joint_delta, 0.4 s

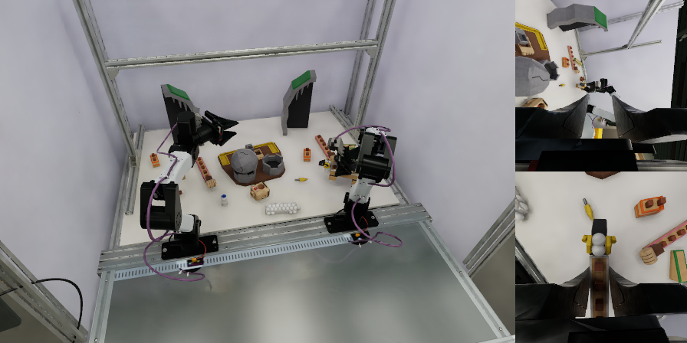R joints -28 69 41 -56 -43 -90, 212 -317 80, 39 58 -72, 88 -47 10, 31. L joints -15 56 44 8 38 -77, 269 99 316, 61 -79 -7, -11 -17 98, 47. Camera -687 178 999, 72 -13 -69, -18 -98 0

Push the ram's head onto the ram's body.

R471561512479505480469 L500500500500500500501
